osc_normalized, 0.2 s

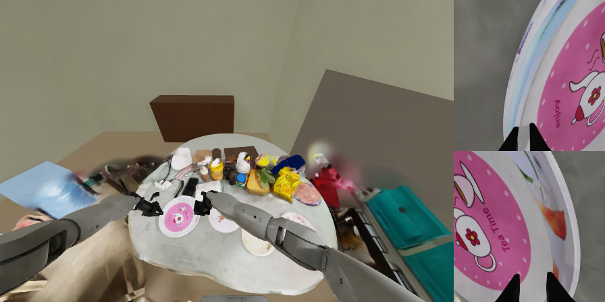R 516 253 61, 0 54 -84, 0 -84 -54, 19. L 518 483 45, 0 -56 -83, -1 -83 56, 8. Base. Camera 155 59 880, 77 1 -64, 1 -100 0

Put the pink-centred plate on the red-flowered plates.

[-0.004, 0.008, -0.002, 0.000, 0.000, 0.000, 0.56, 0.002, 0.023, 0.009, 0.012, -0.003, 0.002, 1.00, 0.000, 0.000, 0.000]
